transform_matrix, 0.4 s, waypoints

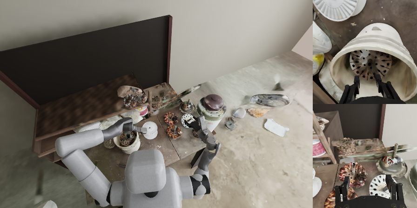R 471 -321 261, 93 28 -25, 29 -96 1, 72. L 413 164 218, 28 11 -95, -96 4 -28, 33. Camera -96 -37 1216, 62 -3 -79, -8 -100 -3
right matrix: 0.238 0.295 0.925 0.471 0.079 -0.955 0.284 -0.321 0.968 0.006 -0.251 0.261; gripper: 0.072
left matrix: -0.004 -0.960 0.278 0.413 -0.993 0.036 0.110 0.164 -0.116 -0.276 -0.954 0.218; gripper: 0.033

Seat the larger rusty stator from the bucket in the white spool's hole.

left matrix: 0.019 -0.976 0.217 0.414 -0.990 0.012 0.141 0.182 -0.140 -0.217 -0.966 0.183; gripper: 0.034
